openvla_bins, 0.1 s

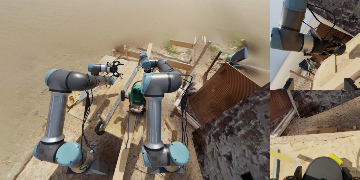R 179 -79 1188, 33 78 53, -51 62 -59, 69. L -112 -204 1091, 95 -1 32, -8 96 27, 87. Camera 923, 2 -64 -77

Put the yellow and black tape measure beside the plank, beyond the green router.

129 130 129 128 129 127 87 128 128 128 128 128 128 255
